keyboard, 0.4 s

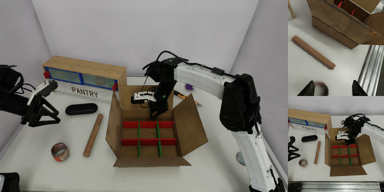R 46 566 514, -29 95 -6, 3 -5 -100, 29. L -288 457 397, 73 66 18, 46 -28 -85, 54. Camera 678, 1 67 74, 100 -2 0

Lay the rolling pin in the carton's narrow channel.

R> d38 r37 s4 k2 e3 j5 L> d4 f19 w11 k6 q5 j5 x1
